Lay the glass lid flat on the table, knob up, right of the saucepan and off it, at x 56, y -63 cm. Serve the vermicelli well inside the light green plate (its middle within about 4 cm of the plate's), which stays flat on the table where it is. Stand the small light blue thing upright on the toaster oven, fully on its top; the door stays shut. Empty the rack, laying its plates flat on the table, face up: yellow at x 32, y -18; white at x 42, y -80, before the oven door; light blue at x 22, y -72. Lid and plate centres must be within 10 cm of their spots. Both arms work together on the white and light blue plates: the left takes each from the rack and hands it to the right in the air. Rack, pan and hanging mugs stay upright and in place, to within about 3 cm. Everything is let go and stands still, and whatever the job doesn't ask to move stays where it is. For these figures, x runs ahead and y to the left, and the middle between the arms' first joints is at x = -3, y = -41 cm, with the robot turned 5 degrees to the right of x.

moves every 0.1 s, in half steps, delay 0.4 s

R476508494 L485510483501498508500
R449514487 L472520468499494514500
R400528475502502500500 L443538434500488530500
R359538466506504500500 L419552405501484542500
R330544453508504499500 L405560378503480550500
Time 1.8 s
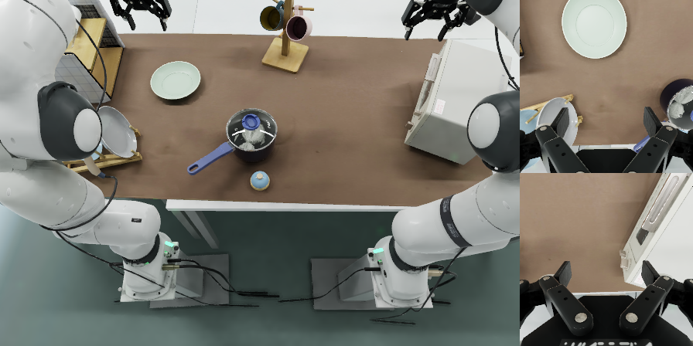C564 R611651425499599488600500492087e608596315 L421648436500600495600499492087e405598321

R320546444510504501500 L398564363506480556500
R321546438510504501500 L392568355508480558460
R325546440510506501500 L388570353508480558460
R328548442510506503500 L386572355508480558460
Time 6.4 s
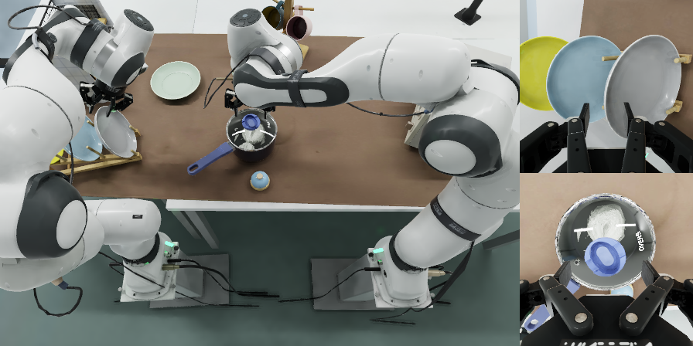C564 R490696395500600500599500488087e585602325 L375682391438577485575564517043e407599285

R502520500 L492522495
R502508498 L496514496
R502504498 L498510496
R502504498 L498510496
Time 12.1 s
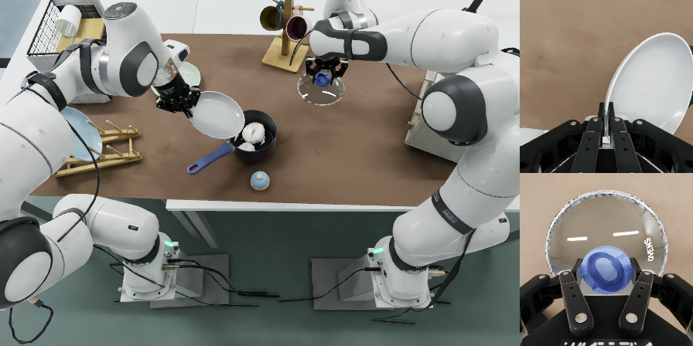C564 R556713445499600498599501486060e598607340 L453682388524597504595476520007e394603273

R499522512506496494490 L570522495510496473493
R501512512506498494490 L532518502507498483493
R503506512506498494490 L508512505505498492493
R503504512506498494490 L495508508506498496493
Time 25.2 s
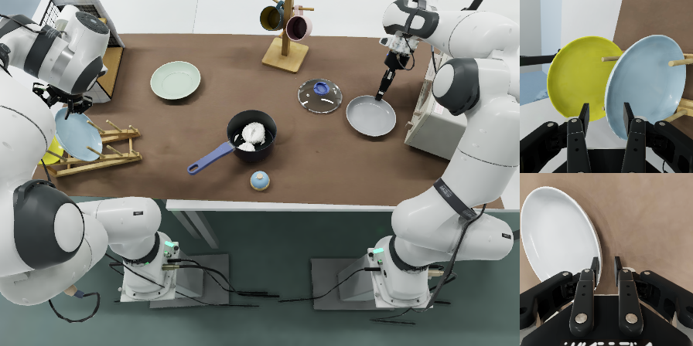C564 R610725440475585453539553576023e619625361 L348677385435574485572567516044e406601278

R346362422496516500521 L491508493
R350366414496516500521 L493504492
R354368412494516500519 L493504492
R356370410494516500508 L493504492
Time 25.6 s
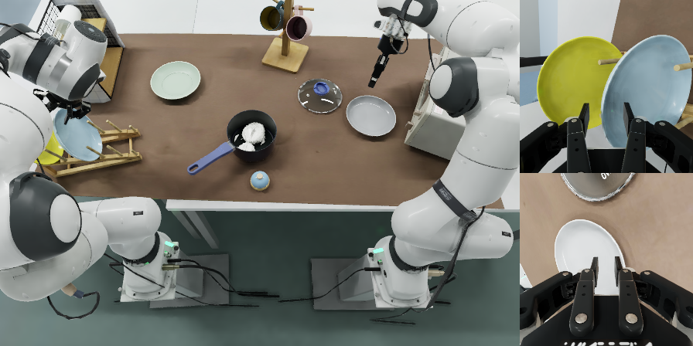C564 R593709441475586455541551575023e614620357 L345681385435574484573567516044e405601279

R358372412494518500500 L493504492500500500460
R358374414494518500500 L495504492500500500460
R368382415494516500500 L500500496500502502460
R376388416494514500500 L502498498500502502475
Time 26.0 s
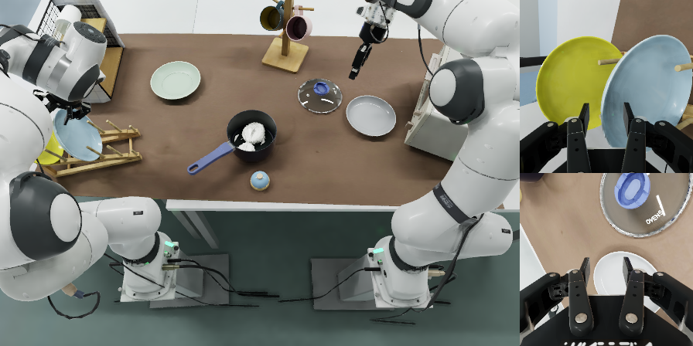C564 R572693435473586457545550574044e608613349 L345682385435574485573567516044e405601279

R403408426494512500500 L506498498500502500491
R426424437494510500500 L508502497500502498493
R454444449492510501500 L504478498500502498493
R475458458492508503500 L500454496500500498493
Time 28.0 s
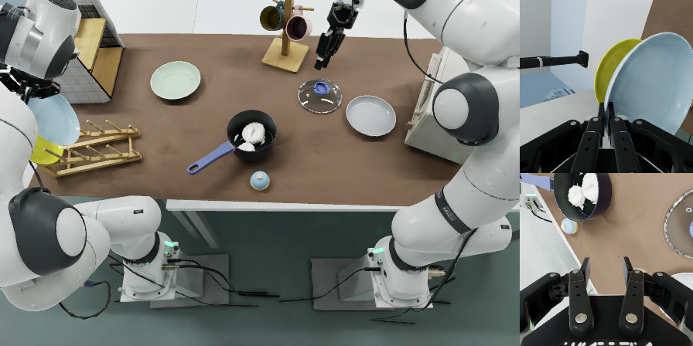C564 R543668420469586458552552568044e602604337 L340657383433573485571568516007e407603274

R498500506
R498500504 L498504500
L498504500
L498504500
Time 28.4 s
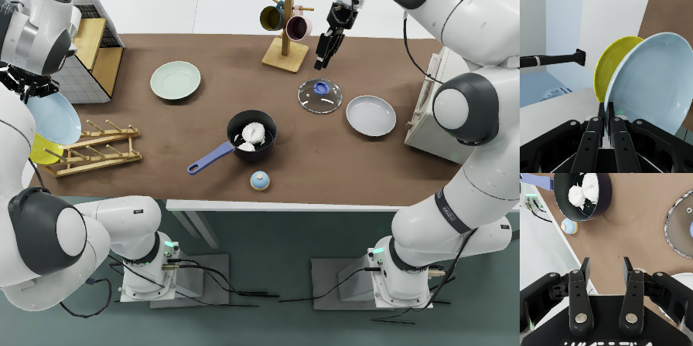C564 R543668420469586459552551568044e602604337 L340655383435574485573567516007e407603274

L498504502
L498504502
L498504502
L498504502
L526504502502500496493
L554504504503500490493
L607502507505500480493
L649496508508500471493
L679488508510498467493
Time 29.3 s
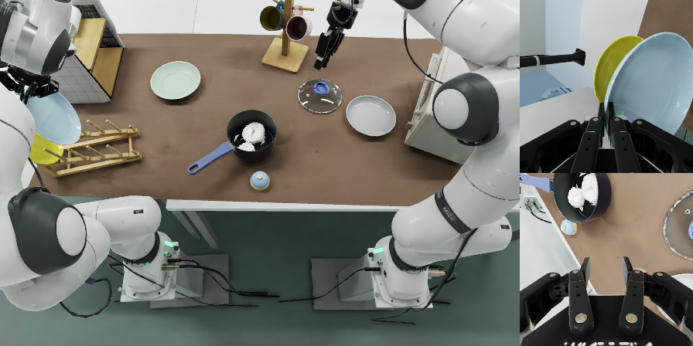C564 R543668420469586459552551568044e602604337 L341656383435575485573566516006e407603274

L691484507512498465493
L693484503514498463493
L691486501514496463493
L688490499513496461493
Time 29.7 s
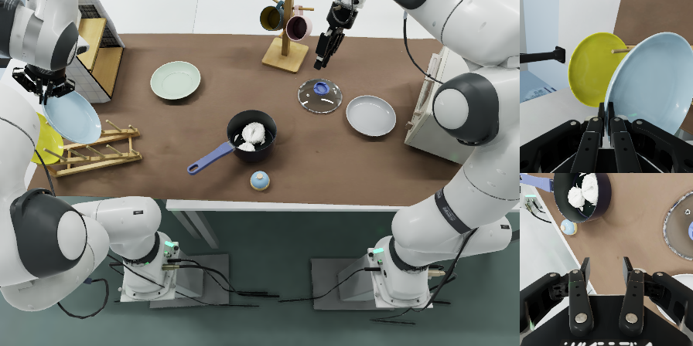C564 R543668420469586459552551568044e602604337 L358658384447584486582555516006e406603274

L688492499511496461493
L688500499511496461493
L688506499512494463493
L687514501512494463493
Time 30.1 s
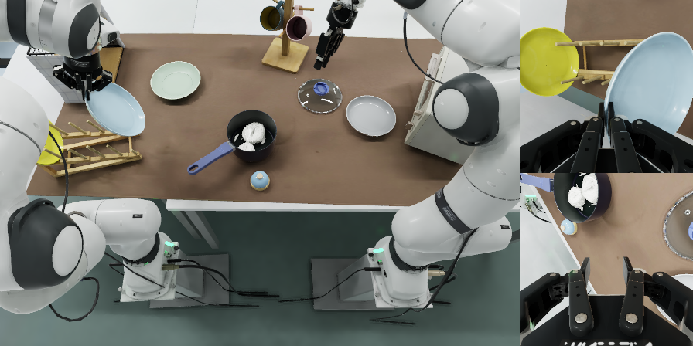C564 R543668420469586459552551568044e602604337 L388658386466594491592535519006e405603273

L687522505512494463493
L685534505511494461493
L683548506509494461493
L681560506509494461493
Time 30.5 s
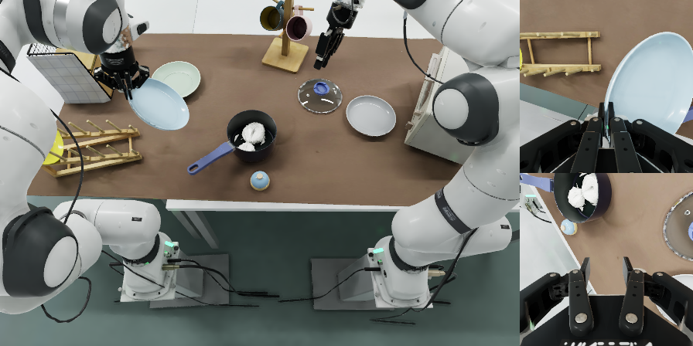C564 R542668420469586459552551568044e602604337 L417659387487599495597514520006e404603273

L679568506508494463493
L679570504508494463493
L679572502508494463493
L679570502507494461493
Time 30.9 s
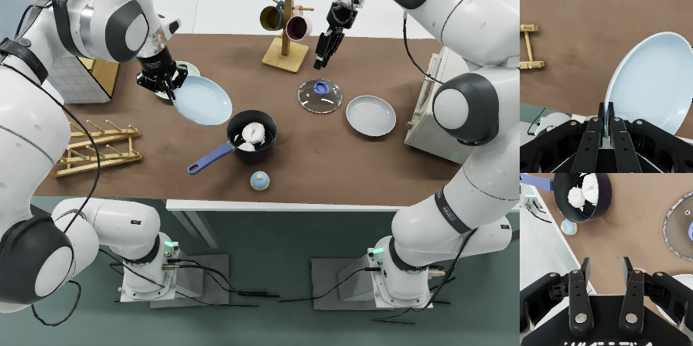C564 R542668420469586459552551568044e602604337 L445663389508600501598492521006e402603274

L678570500507494461493
L670566500506494464493
L664564499504494466493
L630552499502496474493
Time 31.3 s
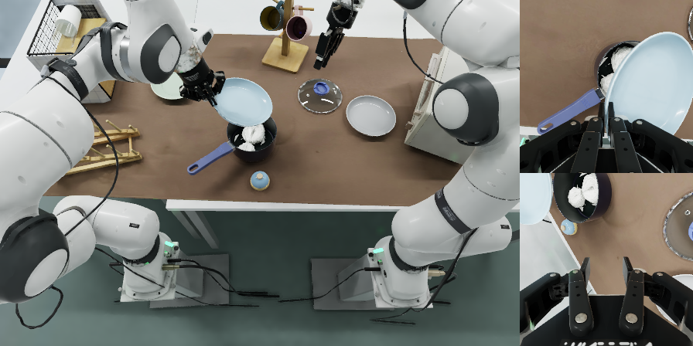C564 R542668420469586459552551568044e602604337 L472673390528596506594472520006e402601278

L602540499503498480493
L560524498501498488493
L532508496501500492493
L518498495
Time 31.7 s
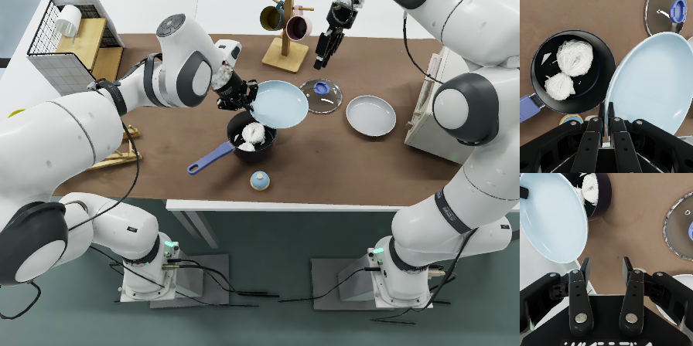C564 R542668420469586459552551568044e602604337 L497682391545589510586454521006e404599286

L512492493
L511492491
L511492491
L509492491
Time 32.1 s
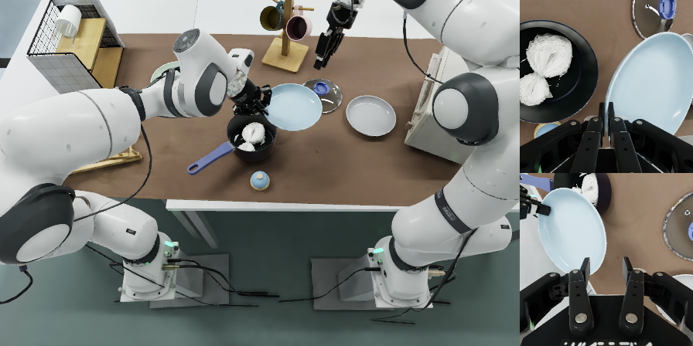C564 R542668421469586459552551568044e602604337 L503686392548587510584451521006e405597292

L506494494
L502496496
L498496498
L496498500
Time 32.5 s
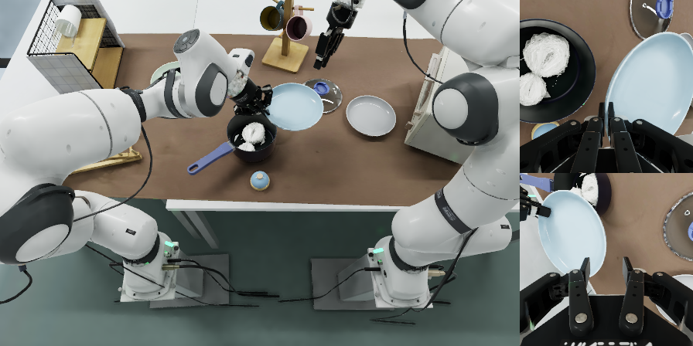C564 R542668421469586459552551568044e602604337 L504685391549586510584450521006e405597292

L496498500
L496498498
hold
hold
hold
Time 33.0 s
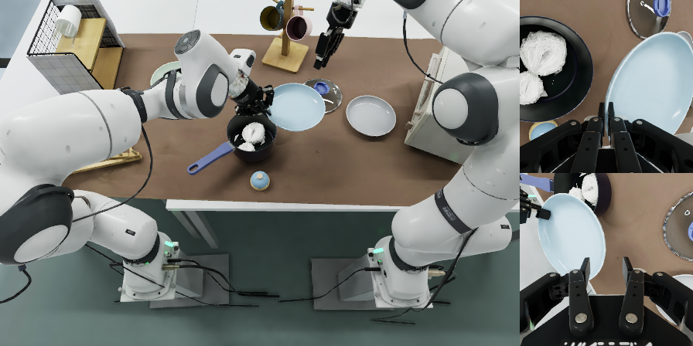C564 R542668421469586459552551568044e602604337 L504685391550586511584449521006e405597292

hold
L498502498
L498504498
R491524489496500500500 L498504498
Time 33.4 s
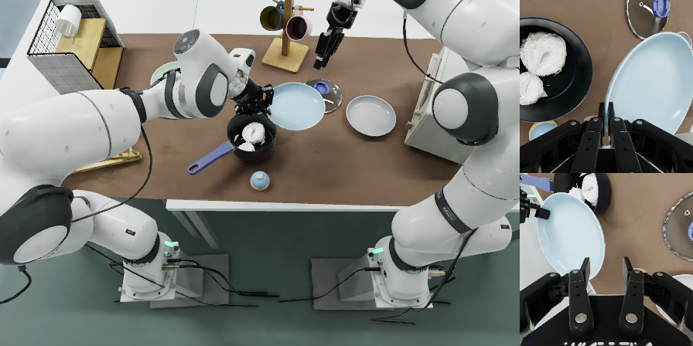C564 R542668421469586459552551568044e602604337 L504684391550586511584449520006e405597292

R482546475 L498504498
R471576460494500502500 L498502498
R464600448494502502500
R466594448
R473578452
R483546463
R492518474
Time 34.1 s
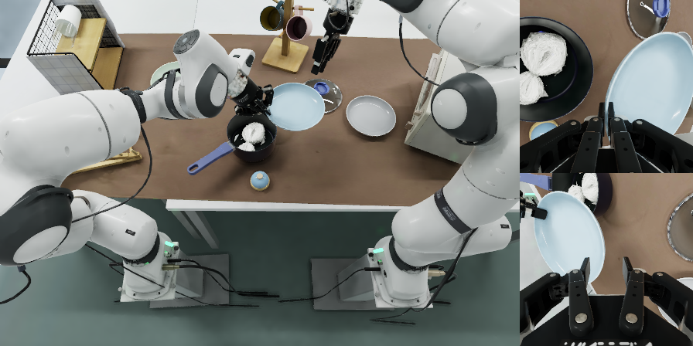C564 R539676418470585457552553567044e601605337 L504685391550586511584449520006e405597291

R499502482504502504500
R501496484504502504500
R501496486504502504460
R501498484504502504460
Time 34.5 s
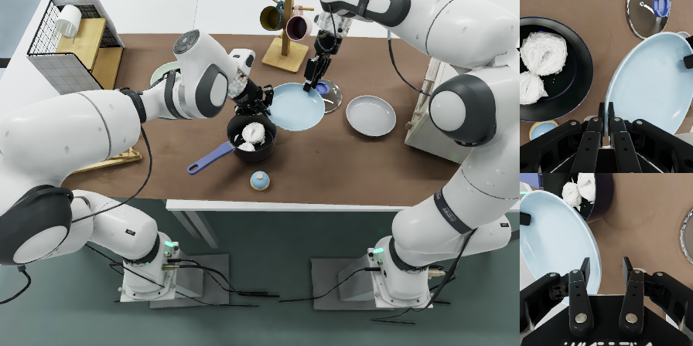C564 R536686414470584454552555566044e600605337 L504685391550586511584449520006e405597291

R503500486504502502460
R505502486502502502473
R510506493502500500487
R510508499500500500492
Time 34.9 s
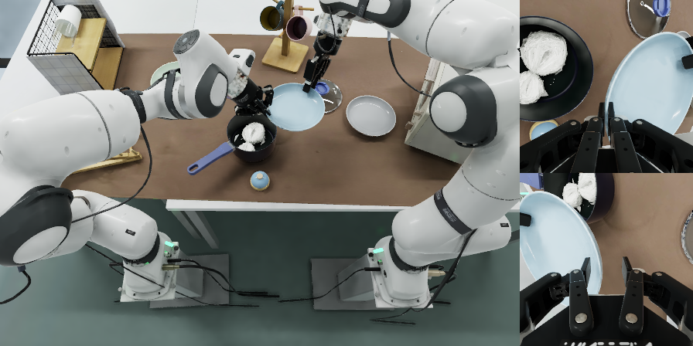C564 R535685413469584456552554566028e600604336 L504685391550586511584449520006e405597291

R508508501498500498492 L498500504
R506506504498498498492 L496500504
R506506506 L496500504
R506506506 L496500504
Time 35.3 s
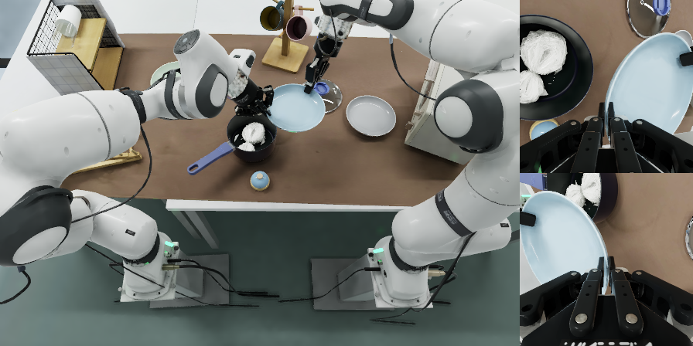C564 R535685411468584457552554567008e600602333 L504685390550586510584449520006e405597291

R506506506 L496500504
R506506506 L496500506
R506504506 L496500504
R506504506 L496500504
R506502506 L496500504
R506502506 L498500504
R506500506 L498500504
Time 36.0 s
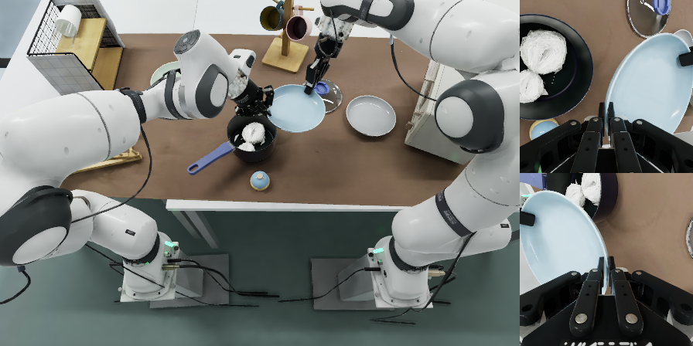C564 R535685411467584457552554566008e600602333 L504685390550586510584449520006e405597291

R506500506 L498500504
R506500506
R506500506
R506500506
R506500506
R506500506
R506500506
R506500506
R506500506 L498500500500500500537
R506500506 L498498500500500500537
R506498506 L498498500500500500537
R494494500 L503500492498502502524
R486490497 L497480480498504502510
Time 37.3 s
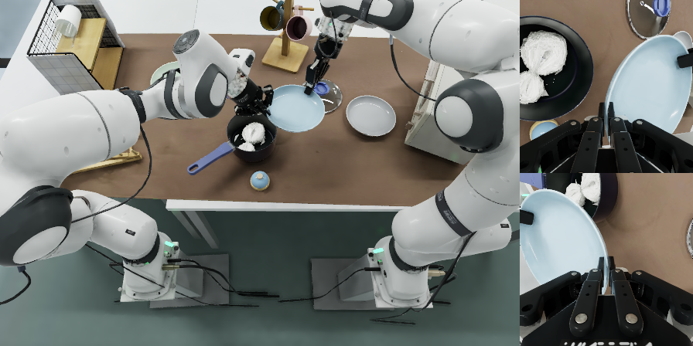C564 R535686411467584456552554566008e600603333 L504685391550586510584449520007e405597291

R484488495 L488460475
R497498486500488502492 L448432469496504506500
R512512477502478502492 L412410470495504512500
R545538461502456502492 L366422473494504524500
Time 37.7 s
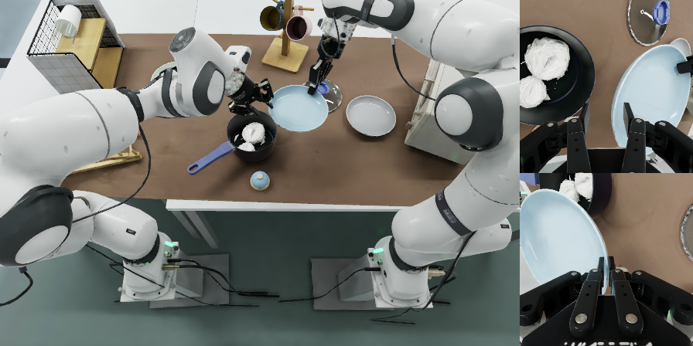C564 R538687412469584456552554566008e601603334 L502684393550586512583449522044e404598290

R571558447502440500492 L338444475494504532500
R588576432502428500492 L322468476493502539500
R595584423502422500492 L320484480491502541500
R599584417502420500492 L318492482491502543500
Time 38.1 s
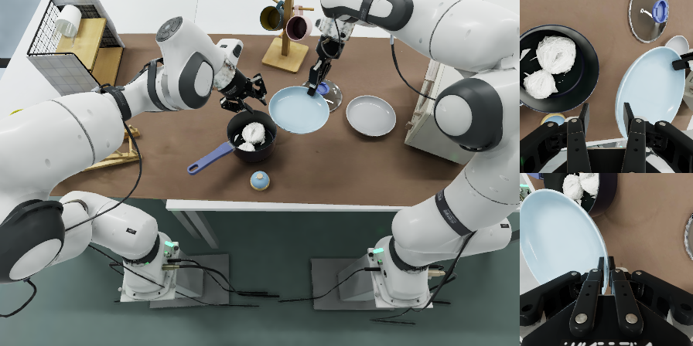C564 R539687410473584454545554572008e600603334 L492674391547587510585452522044e401600282

R600582413502418500492 L319494484491504543500
R604578411504418502492 L319490486491506543500
R604576411506416502492 L317486486491506543500
R587590424508432501492 L317482488491506543500
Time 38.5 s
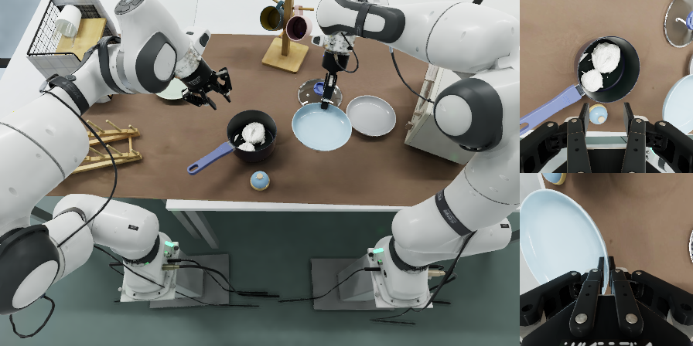C564 R552699402492584447513554583008e600603333 L464669388531595507592468524044e399604272

R570602437510448501492 L317482488489506543500
R545598455508470501492 L315480489489506543500
R528588470508484499492 L315480491489506543500
R517566481506494500492 L315480491489506543500
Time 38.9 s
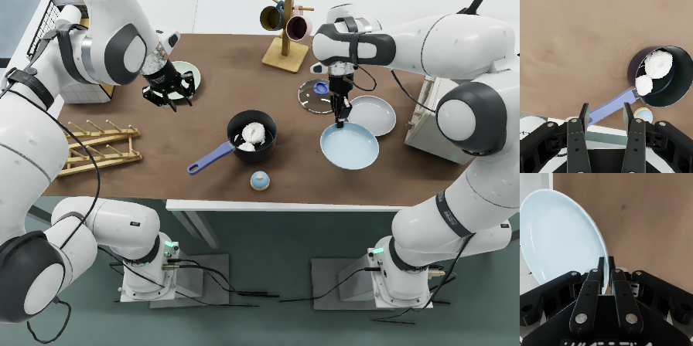C564 R566711391513584447477555581008e600601330 L437669386512599502596488525044e400606267

R509552491506496500492 L315478491489506543500
R506542496 L313478491489506543500
R504536496 L313476491489506543500
R504528496 L313476491487506543500
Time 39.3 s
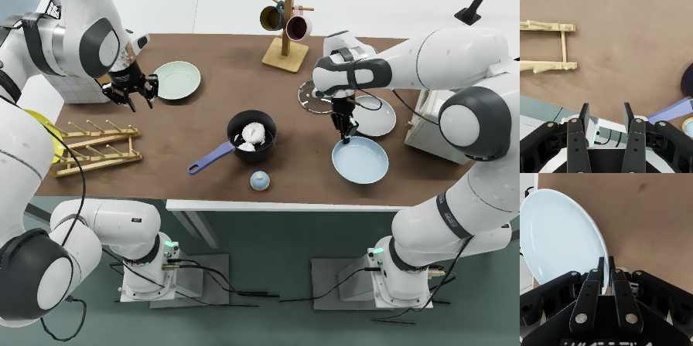C564 R571724386519585451468553578008e600601329 L409667384492600498596508525044e402606266

R504522494 L313478491487506543500
R504516494 L313482493485506543500
R506512494 L313486499485506541500
R504510496504500500515 L312490505485506541500
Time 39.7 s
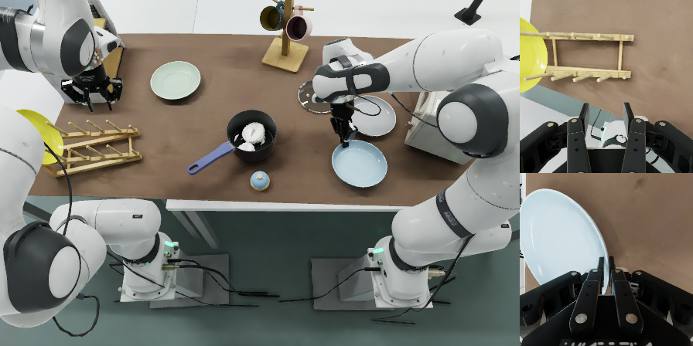C564 R571728386519585451467553578008e600601330 L381665382472596494593528524044e405606266

R504508496504500500515 L310492509485506541500
R504506496504500498515 L322508508486506537500
R504506496504500498505 L334522507486506533500
R504506496 L376536508488506523500
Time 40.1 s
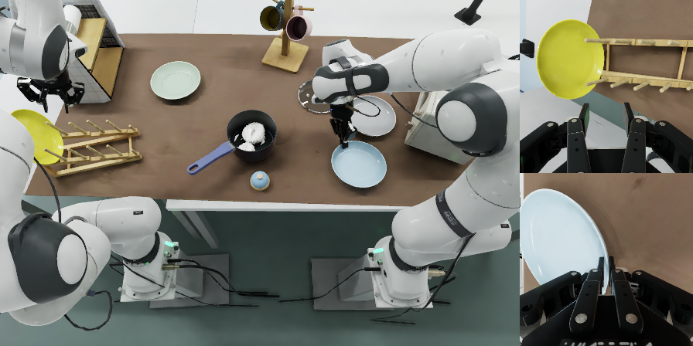C564 R571728387519585451467552578008e600602331 L353661378454588490585547522044e407606268

R504506496 L412544508489508515500
R506506496 L449532514493508511500
R506506496 L471516516493508509500
R504504496 L481502517495508508500
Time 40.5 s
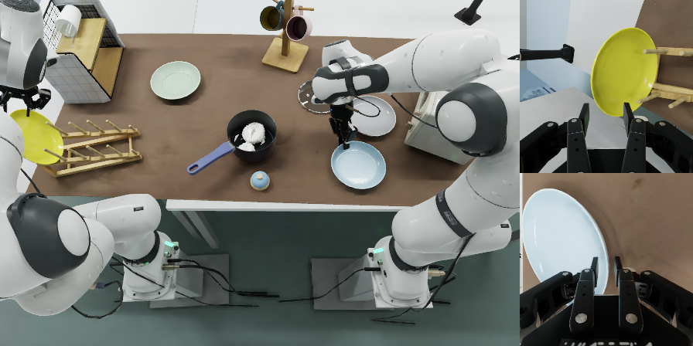C564 R571728386520585451466552578023e600602331 L329663377441580486577560521044e408604272

R504500498 L485496517495506508500
R504498498 L485496517495506508500
R504498498 L485496517495506508500
L489500515494506506500
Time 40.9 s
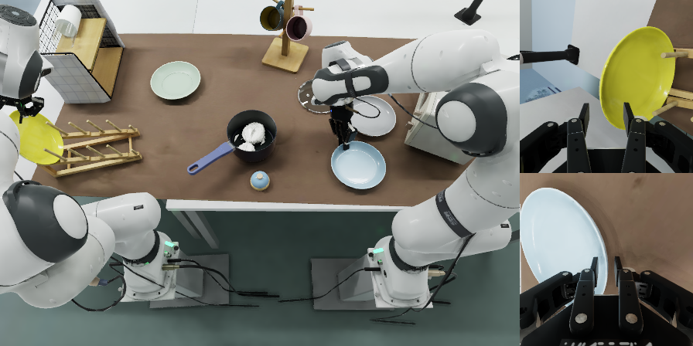C564 R571729386520585452466552578023e599602331 L325668376441579486577561520044e408603274

L493502513496504504500
L497502510
L500498506
L500494504
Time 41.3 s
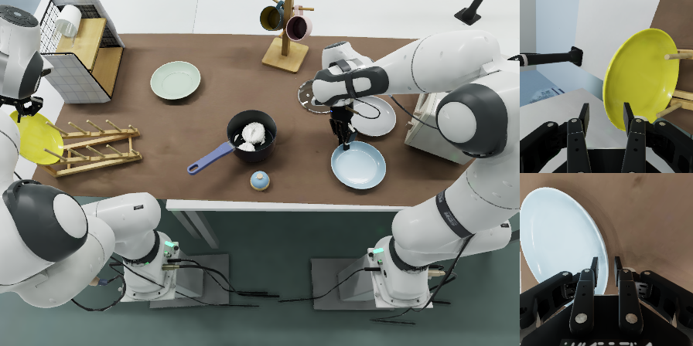C564 R572729386520586453467552579023e599601330 L323667377438577486575563518044e408602275

L500492502
L500492502
L500494500
hold
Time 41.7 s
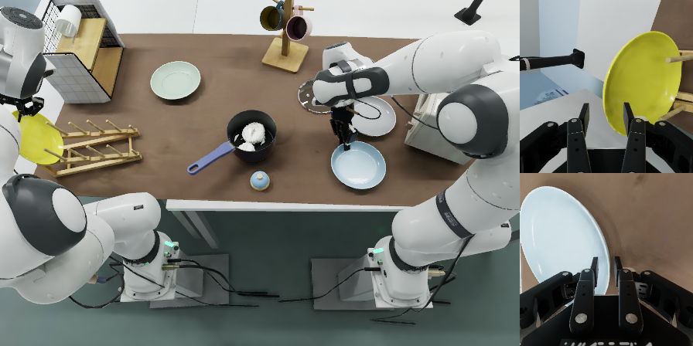C564 R572729386520586453467552579023e599601330 L323668378437576485575564516044e407602276

hold
L502502496
L502502496
L502502496
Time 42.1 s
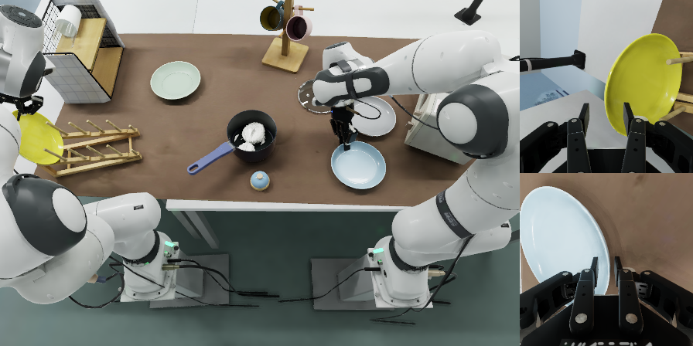C564 R572729386520586453467551579023e599601330 L322667379437576486575565516044e407602276

L502502496
hold
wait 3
R493478513 L490514499
R488456525 L478526498500502500500
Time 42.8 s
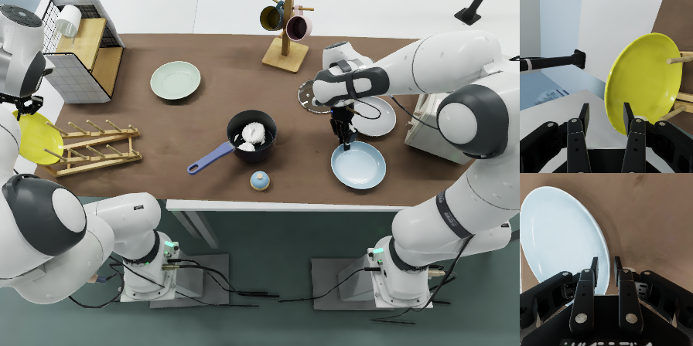C564 R572729386520586453467551579023e599601330 L322667378437576486575565516044e407602276

R457424521502494504500 L468538496
R431400513507490508500 L462548499500504500500
R390402477513482513500 L466550500
R362414443515476519500 L468546500
R348434416519470521500 L478532502
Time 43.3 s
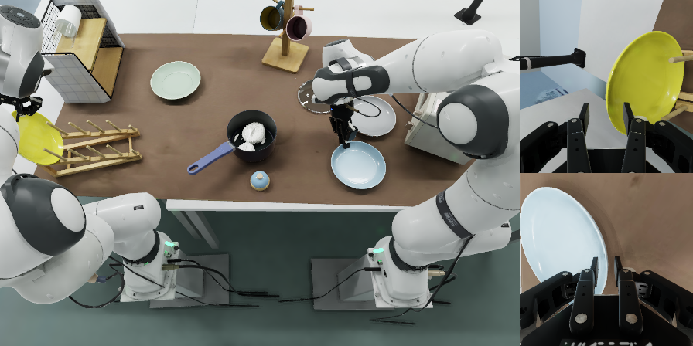C564 R570726389520587454467550580023e599600328 L320668377437576485575565516044e407602277

R347452404519468521500 L484520503
R349472404522468523540 L490512503
R353486406524470522540 L492508503
R354496410522472525540 L492508501
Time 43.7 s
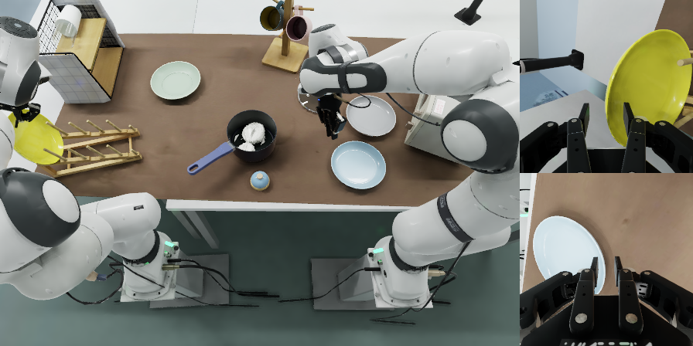C564 R552712386519591464456541580023e597598320 L317674377438577485576564515044e405601278

R352502412522474523540 L492508501
R350506414522474523538 L492510501502500502460
R348508414522474523526 L494510498502500502460
R373526429522474523514 L496506500502500502460
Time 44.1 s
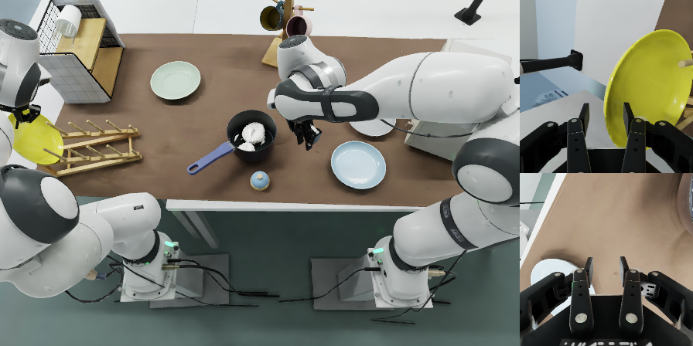C564 R527707373515597479438525574048e594596308 L316675377438577485576564515044e405601279

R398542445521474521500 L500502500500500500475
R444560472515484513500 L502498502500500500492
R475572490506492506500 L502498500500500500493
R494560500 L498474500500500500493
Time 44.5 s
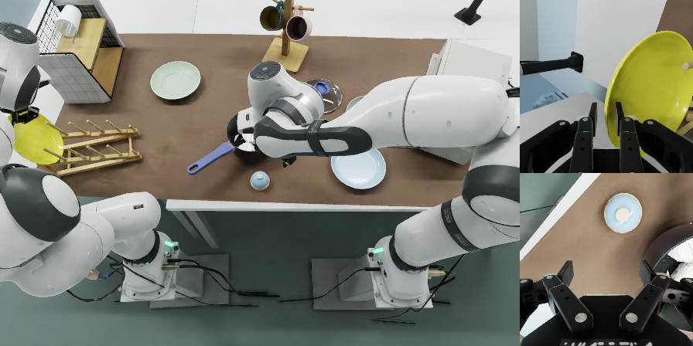C564 R503707360505600494425508566086e592596303 L315676377437577487575564515008e406601279

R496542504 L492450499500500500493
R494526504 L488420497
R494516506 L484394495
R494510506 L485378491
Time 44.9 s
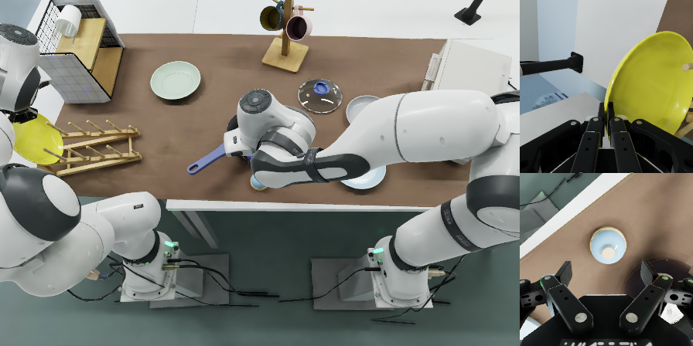C564 R497714356501600502420499560086e591596303 L315676377437577487575564515006e406601279

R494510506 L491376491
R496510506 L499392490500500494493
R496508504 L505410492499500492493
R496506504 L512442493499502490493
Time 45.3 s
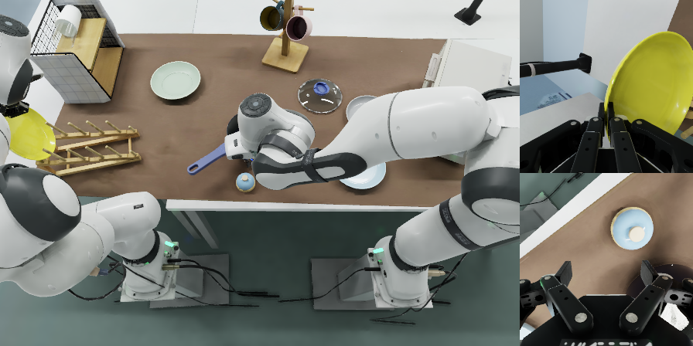C564 R497716355501600501420500560086e590596305 L311666378435575487573566515006e406601279

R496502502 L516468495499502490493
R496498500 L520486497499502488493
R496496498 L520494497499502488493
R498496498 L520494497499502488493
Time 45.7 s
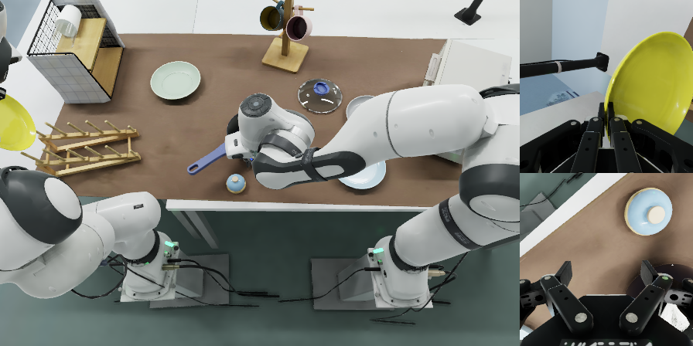C564 R497717356500600500421500561086e590596306 L308652377434574486572568516006e406601278

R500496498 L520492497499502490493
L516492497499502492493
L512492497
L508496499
